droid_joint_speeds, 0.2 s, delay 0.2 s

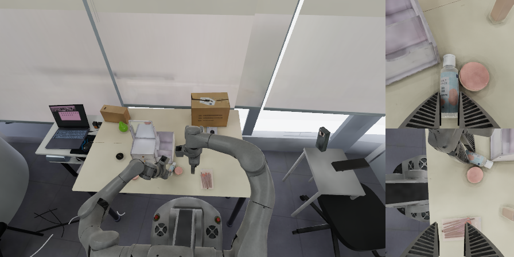R joints 32 -18 -116 -92 58 -61 54, 501 -49 205, 0 0 -100, 100 -4 0, 44. L joints 48 44 43 -105 -96 67 47, 567 117 26, 43 -20 -88, -43 -90 -1, 29. Camera -78 -66 1264, 64 2 -77, 3 -100 0

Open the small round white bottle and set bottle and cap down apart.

[0.00, 0.00, 0.00, 0.00, 0.00, 0.00, 0.00, 0.64, 0.34, 0.30, -0.09, -0.45, 0.31, -0.41, -0.20, 0.84]
